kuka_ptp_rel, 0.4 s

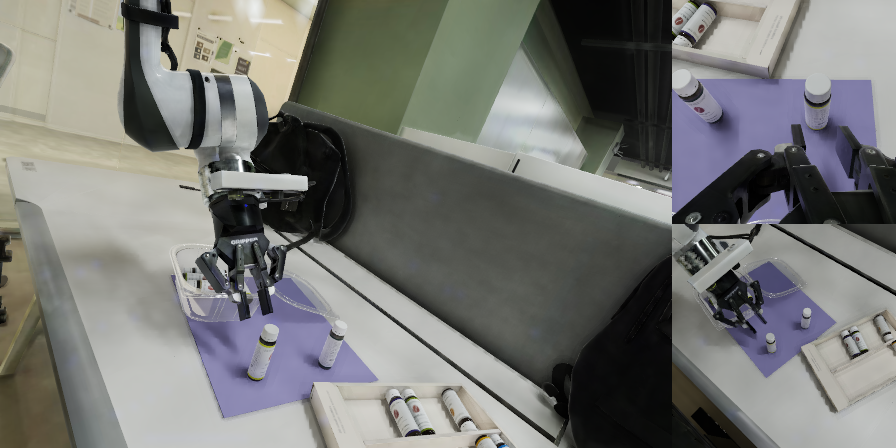R joints 40 29 -20 -136 -49 135 -16, 430 6 78, 3 -71 -70, -98 11 -14, 30. Camera 127 -320 345, 76 61 -24, 65 -68 34

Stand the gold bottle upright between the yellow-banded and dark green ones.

PTP_REL {A1 -4.06, A2 -6.46, A3 0.61, A4 -3.60, A5 8.62, A6 6.93, A7 0.34}
GRIP(29.3)
